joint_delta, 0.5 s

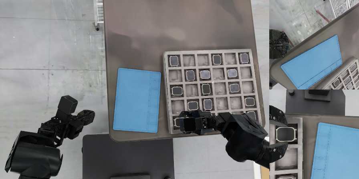R joints -17 -49 65 -112 15 47 45, 249 -153 -109, -1 25 -97, 100 6 0, 39. L joints 19 31 -3 -107 14 49 -38, 294 228 -84, 28 -52 -81, -56 -77 30, 0. Camera 281 190 843, 12 -15 -98, -2 -99 14

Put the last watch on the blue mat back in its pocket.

R502509502532497476490513
